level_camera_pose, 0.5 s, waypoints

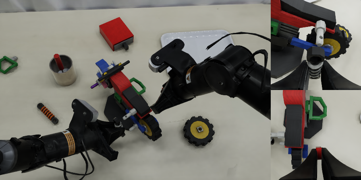R 95 529 281, -28 91 29, 74 1 68, 6. L -24 629 222, 76 50 42, 62 -36 -70, 18. Camera 737, 3 88 47, 100 -4 0
R524632320472591529574501568006 L494657305576550542562464430018

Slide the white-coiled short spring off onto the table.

R524632320472591529574501568000 L477658316543570557590465475000
